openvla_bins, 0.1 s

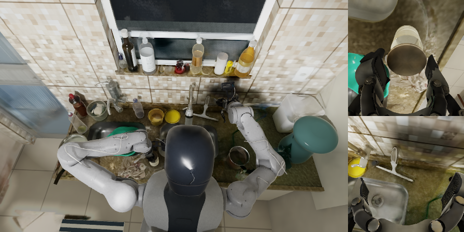R 293 -103 1168, -9 -41 91, 99 -11 5, 121. L -130 245 1223, 16 48 86, 16 85 -50, 59. Camera 1286, 0 -51 -86

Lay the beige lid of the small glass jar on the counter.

128 128 128 128 128 128 255 135 128 125 128 130 134 113
